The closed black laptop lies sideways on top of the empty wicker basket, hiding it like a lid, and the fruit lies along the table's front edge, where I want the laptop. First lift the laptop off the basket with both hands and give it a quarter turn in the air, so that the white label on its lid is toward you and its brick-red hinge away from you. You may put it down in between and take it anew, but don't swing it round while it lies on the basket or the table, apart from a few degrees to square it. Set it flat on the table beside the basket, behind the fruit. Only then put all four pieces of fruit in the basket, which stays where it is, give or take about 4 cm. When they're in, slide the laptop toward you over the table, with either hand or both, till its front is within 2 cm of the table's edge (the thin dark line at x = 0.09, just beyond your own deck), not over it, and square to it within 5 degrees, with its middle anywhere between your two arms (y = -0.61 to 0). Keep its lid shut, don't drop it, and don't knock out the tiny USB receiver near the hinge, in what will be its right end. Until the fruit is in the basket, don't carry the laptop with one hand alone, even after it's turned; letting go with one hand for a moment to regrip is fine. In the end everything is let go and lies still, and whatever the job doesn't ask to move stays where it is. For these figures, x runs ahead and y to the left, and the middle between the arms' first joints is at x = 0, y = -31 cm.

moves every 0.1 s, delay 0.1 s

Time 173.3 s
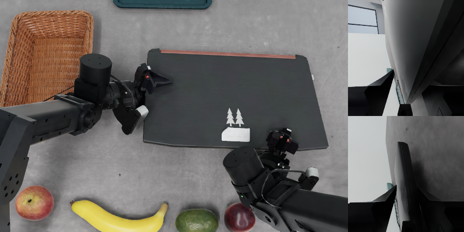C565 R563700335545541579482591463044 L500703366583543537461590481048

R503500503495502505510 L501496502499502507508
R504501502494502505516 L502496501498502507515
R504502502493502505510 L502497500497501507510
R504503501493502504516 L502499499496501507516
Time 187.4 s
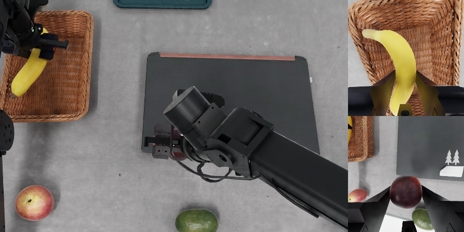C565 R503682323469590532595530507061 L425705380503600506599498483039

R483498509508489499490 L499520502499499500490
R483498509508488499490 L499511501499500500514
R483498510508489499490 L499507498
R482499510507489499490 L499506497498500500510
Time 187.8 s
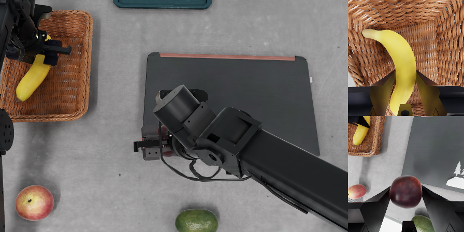C565 R497682325466588534593527523061 L425708381503600507599498483051

R482499509507489499490 L499505497
R483499509507489500490 L499490496500500500500
R483499509507489500490 L499475495501500500500
R487498507505493500490 L499477495
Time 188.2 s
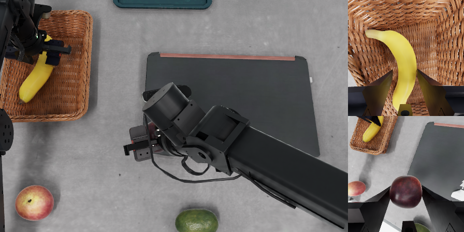C565 R493682327463586535590524536061 L425706381503600508599499483051

R488498505505494500490 L499477490501500500500
R488499505505494500490 L499476484500500499500
R488499507505493500490 L499467484503500499500
R491499507504495501490 L499479489
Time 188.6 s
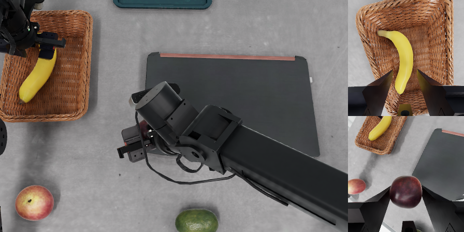C565 R489682328461585536587521545061 L424694378503599512599499484051

R489499507505494501490 L503491481500500499506
R485499508506492500490 L506497470500500499506
R482499508507490500490 L508494465501500499510
R481498508507489500490 L509492467503501499507
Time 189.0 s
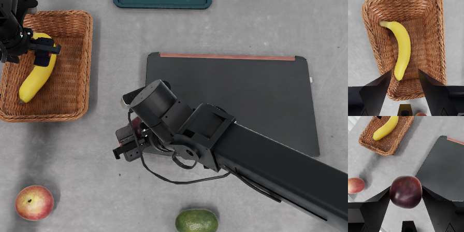C565 R485682330459583538582516554061 L426687367503599515599500484059

R480498508507489500490 L509497466501501499510
R480499508507489500490 L508499465501500499507
R481499508508489500490 L508499465501500499509
R481499508508488500490 L507499464501500499506
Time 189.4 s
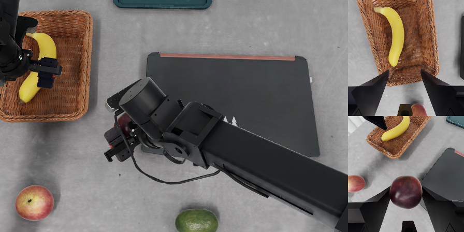C565 R480682331455581538575511565061 L428686355503599517599500483070

R480498508508488500490 L505500463500501500507
R480498507508489500490 L504501463499501500505
R481499507507490500490 L502502463499501500505
R482499507507490500490 L501503462
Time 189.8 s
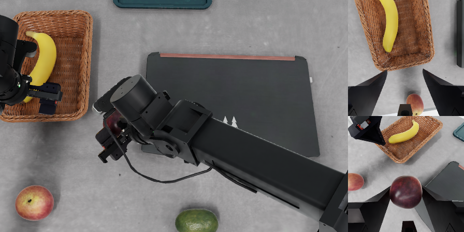C565 R473682334451578539565503576061 L431685340504598518598499482079

R487499505505493501490 L501503462498503500500
R492499503503496501490 L501502462497504501500
R495499502 L501503460496506501505
R495499502 L500503459496507501505
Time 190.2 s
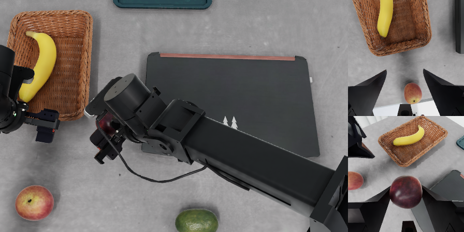C565 R471682334449577539560499580061 L431685328504598517598499480081

R496500502 L500504459495508501500
R496500502 L500503459494509501500
R497500501 L501504461494509501500
R498500501 L501504465494509501500
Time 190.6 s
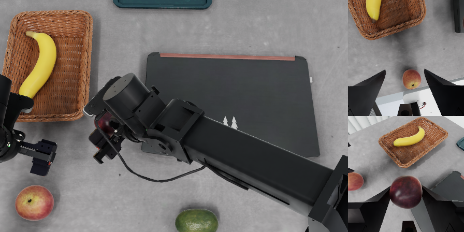C565 R470682335449577539560499580061 L432685314504599513596500471084

L501504471495508501500
L500503482496505501500
L500502485497504501500
L500503485497504501500
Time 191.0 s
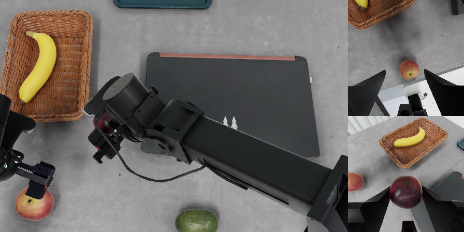C565 R470682335448576539560500580061 L432685305504600509593500464084

L499503483496504501500
L499503486496503501500
L499503487497503501500
L499503487497503501500
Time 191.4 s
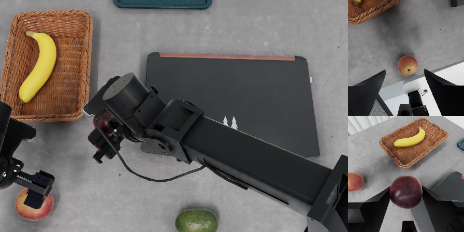C565 R470682335448576539560500580061 L432685301504600507592499461084

L499502487497503501500
L500502488497503501500
L500502491497503501500
L499503494
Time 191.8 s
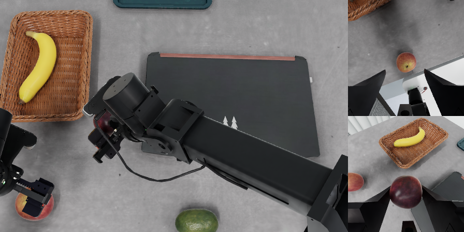C565 R470682335448576539560500580061 L432685298504600506591499459084

L499502496
L499502496
L499502496
L499502496
L499502497
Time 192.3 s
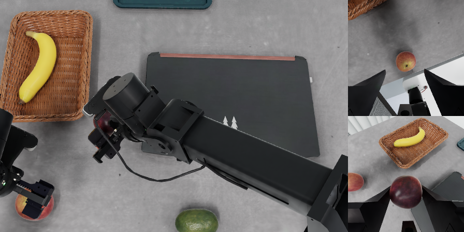C565 R470682335448576539560500580061 L432686298504600505591499458084

L500501498
hold
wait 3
R489500509501500502490 L500515500
R478500518502500504490 L500529500
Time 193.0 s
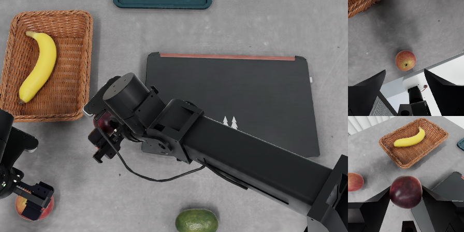C565 R469681335448576539560500580061 L432687297503600503590498457084

R472502524503501504490 L501536502
R471503524503501504490 L502536505
R472505524503501503490 L501534505503499499500
R472506524502500503490 L501532506503499499500
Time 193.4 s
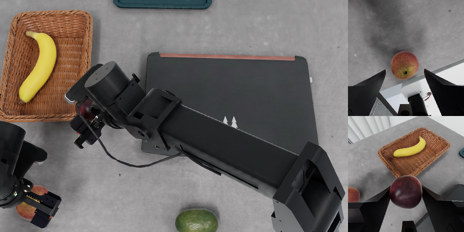C565 R458682344444572542560500580061 L432700296503600502590498457084

R473508524 L501524506
R474510523501500501490 L501517506
R475515520 L500508505502499500481
R475519519 L500503503502499500481
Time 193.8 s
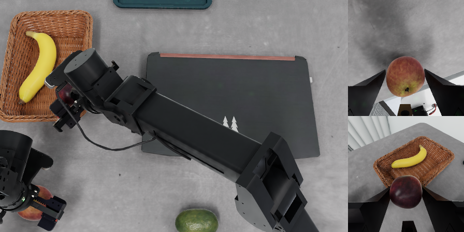C565 R445685354441568544560500580061 L432709296503600503590498457077

R478525517 L500500502501499500477
R481531515 L500499502501500500484
R487534510 L501488503501500500485
R492534506 L501477503501499500486
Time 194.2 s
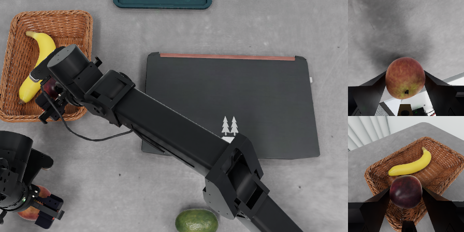C565 R437695360442568544560500580061 L432709297503600503590499457069

R497521503 L501467507502498499486
R499509501 L500464510503498498490
L500463512503498498490
R500502500 L501475507
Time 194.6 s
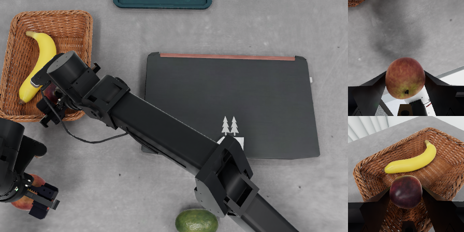C565 R436700361442569543560500580061 L432695301504600508591500459068

R500502500500501500514 L502480513503498498490
R500503500500501500509 L503479522504497497490
R500502500500500500506 L504475531507496496490
R502496498 L503481525506496496490
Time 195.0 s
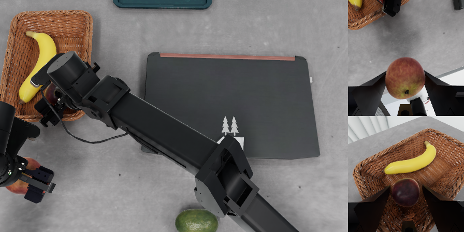C565 R436700361442568544560500580070 L432687308505599513592500462068

R503491497 L502487518504497497490
R508478494 L502493510502498498490
R512468491 L502496505
R514461490 L502498502
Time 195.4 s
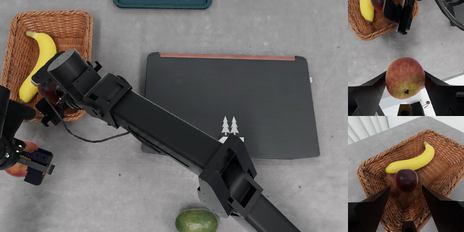C565 R438695360442569543560500580069 L432685312506599516593500464068

R509473494500501500500 L502498502
R515481493498502498506 L502498502
R521485491497503496506 L502498502
R522480491498504497500 L501498502
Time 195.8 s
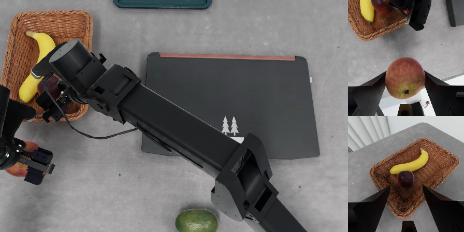C565 R443685357443570543560500580073 L433685313506599516593500464068

R519479495499504498500 L501499501
R513489496499503498500
R513495497498503497505
R512496497498503498505
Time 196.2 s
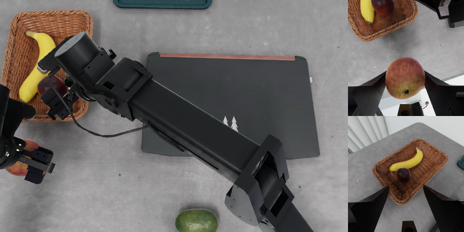C565 R449678354446572544563500578077 L433684313507598516594499465068

R512494497498503498500
R510493499499503499500
R510495499499503499500
R509495499
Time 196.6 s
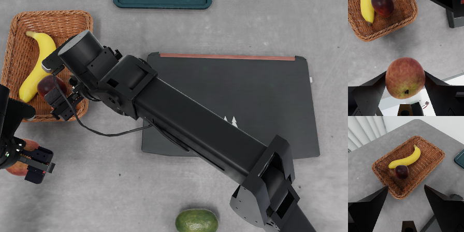C565 R452676354449574544565501576079 L433684313507598517594499465068

R509495499500502498500
R509495498499502498500
R506497499
R503496500
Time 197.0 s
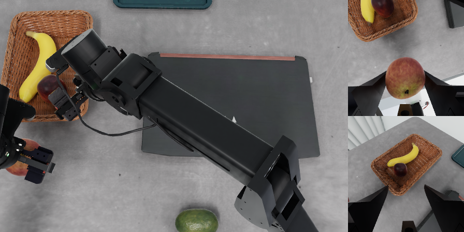C565 R454676353451575543566500575079 L433684313507598517594499465068

R502497501
R502498501
R502498501
R501499501
hold
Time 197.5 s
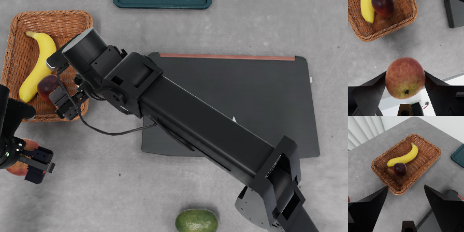C565 R455675353451575544567500575079 L433684313507598517594499465068

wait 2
R514500505500504499500 L501500515502500499490
R528502511499508499500 L502500531504499498490
R536502516498511498500 L503499541505498498490
R537502518498512499500 L503498542505498499490
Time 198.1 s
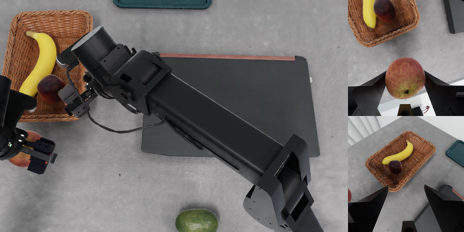C565 R463675357456577547573500569079 L433685321508598519594499465068

R536504514497511498500 L502498541505498499490
R535505513497511498500 L502499540505498498490
R536505514497511498500 L502499540505498498490
R537505514497511498500 L502500541505498498490
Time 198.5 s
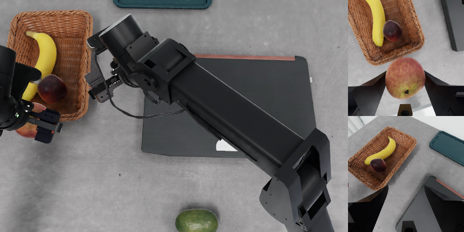C565 R477676363465579550582500558079 L434685336509597524595499467068

R537504513497510498500 L502500541505498499490
R536504513497510498505 L502500541505497499490
R536505513497511498505 L502500541504497499490
R536505513496511498500 L502500540504497499490
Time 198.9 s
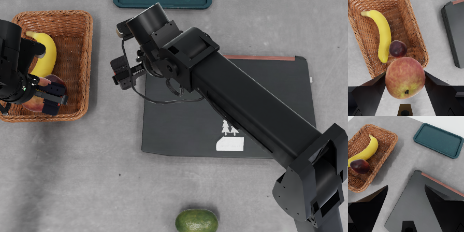C565 R489677368472581551588500548082 L435685349510595529595499470068

R537505512496511498500 L501501540504498499490
R537504512496511498500 L501502541504498499490
R536504513497511499500 L501503540503497499490
R536504513497511499500 L501503540503497499490
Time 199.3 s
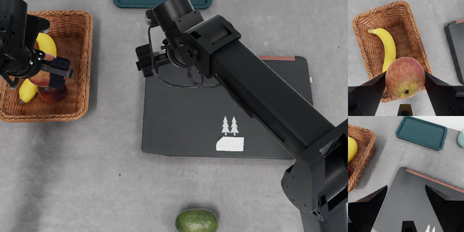C565 R504679375483585551595500533084 L435686366510593534596500472068

R537504513496511499500 L501504540502497499490
R536504513496510499500 L501505538502497500490
R536506513496510499500 L501507537
R536508512495510499500 L501507537500497500490
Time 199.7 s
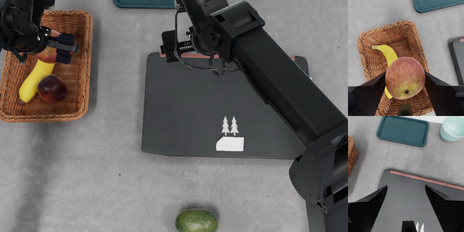C565 R518679381490586550598500519084 L436687382511592538597499475068

R535507512495511499500 L500508536500497500490
R533507511496510499500 L500515533499497501490
R531507509496509499500 L499521532499497501490
R529507509496508499500 L499525530498497501490
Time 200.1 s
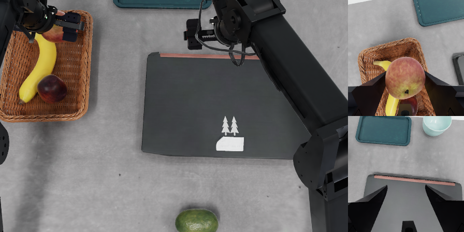C565 R530680386497588547600500506084 L437691396511591540597498478068

R517505505497505499500 L499530519498497501490
R506505501 L498536507497498502490
R499503499 L498531504
R498503499 L499524506
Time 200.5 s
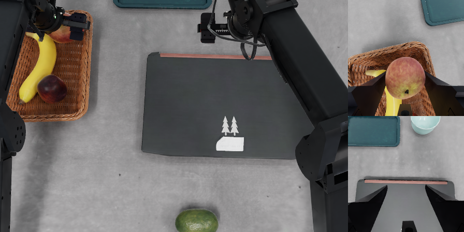C565 R535681388500589545600500501084 L437701400510592537598498480068

R498504498 L498513504502499501508
R499504499 L498503504
R499503499 L498497504502500501514
R500502499 L498499503501500501512
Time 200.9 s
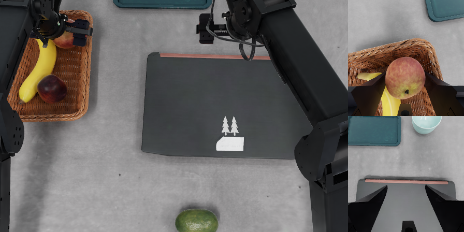C565 R535681388500589545600499502084 L437705401509592538598498480071

L497486498501499501507
L497475494502499501500
L497464493503500500500
L501468483501501500500
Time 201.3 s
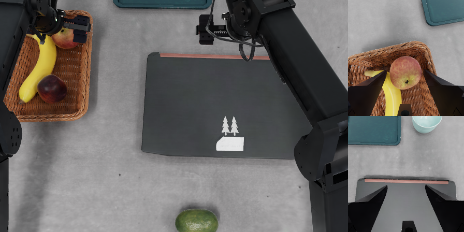C565 R535681387500590544600499502084 L437696400509591542598499480080

L503480471498503501500
L506484466497504501500
L511488468498506501500
L514492468497507501500
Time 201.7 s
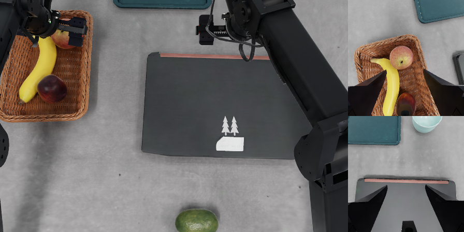C565 R535682387500590544600499502084 L439689388510592538597499477080

L516495468496508501500
L517496467496509502500
L518497465496509502500
L518497465495509502500
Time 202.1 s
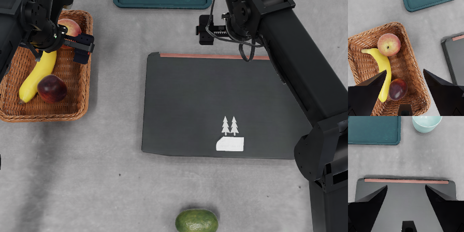C565 R535682387500590544600499502084 L446687375512594532594499467080

L517498466495509502500
L517498465495510503500
L517498465495510503500
L518498466496510503500
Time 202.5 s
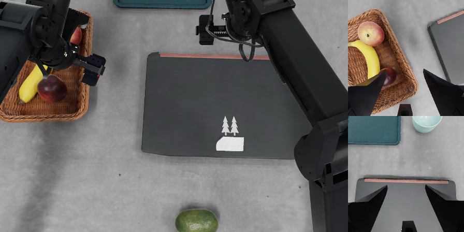C565 R535682387500590544600499502084 L453686362513596525590499456080

L517499466496510503500
L517499466496510503500
L517499466496510503500
L517499466496510504500
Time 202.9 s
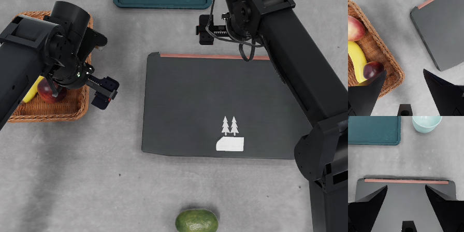C565 R535682387500590544600499502084 L460686351514597519585498447080

L518500466496511504500
L518500466497511503500
L518500467497512503500
L519500468497512503500
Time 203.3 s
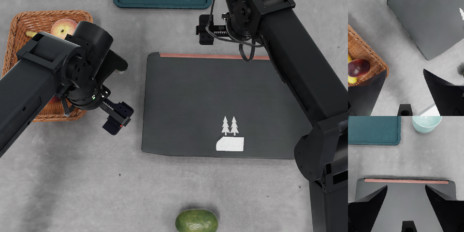C565 R535682387500590544600499502084 L468685339513598513577499436080

L520500468498513503500
L520500468498513503500
L520500468498513504500
L520501469498513504500
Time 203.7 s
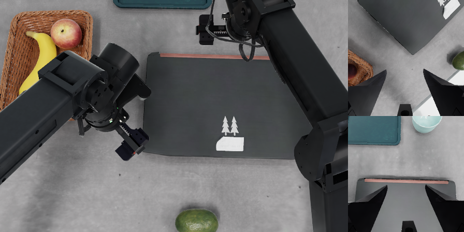C565 R535682387500590544600499502084 L477685327513599509565498424080

L521501469498514504500
L521500470499515503500
L522500470499515503500
L522501471499515503500
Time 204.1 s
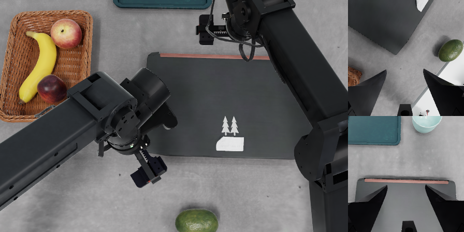C565 R535682387500590544600499502084 L487686316511599505550499414080

L523501471499516503500
L523501473499516503500
L524501473499516503500
L524502474500517503505
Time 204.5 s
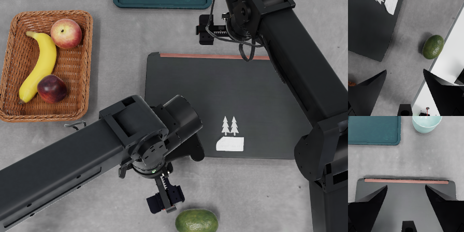C565 R535682387500590544600499502084 L498686304509600501530498405080

L524502475500517503505
L514501484500511502500
L511501487500509502500
L512501488500509502500
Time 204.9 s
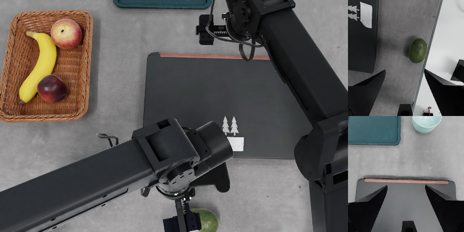C565 R535682387500590544600499502084 L505687297507600500514499401085

L514502486500511502500
L510501489500509502500
L507500492500507502500
L506500493500505502500
